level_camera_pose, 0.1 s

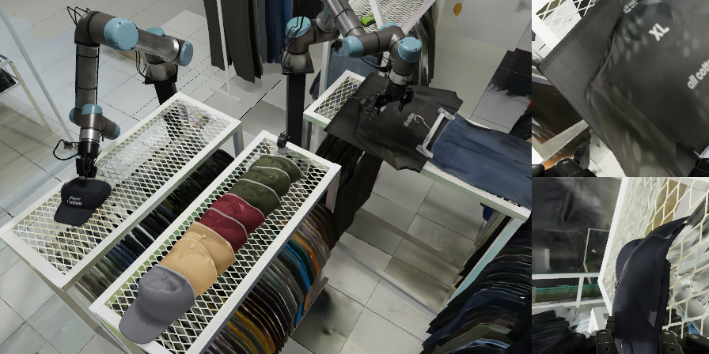R -718 1229 978, 1 43 -90, 0 90 43, 37. L 452 1110 1230, -2 100 9, 99 0 15, 87. Camera 1309, -2 77 63, 100 3 0
R320807495501543410500590543037 L613778557498600509599500515087

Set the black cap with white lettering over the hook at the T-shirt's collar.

R321804493501543409500591543000 L613778558499600509599500515088
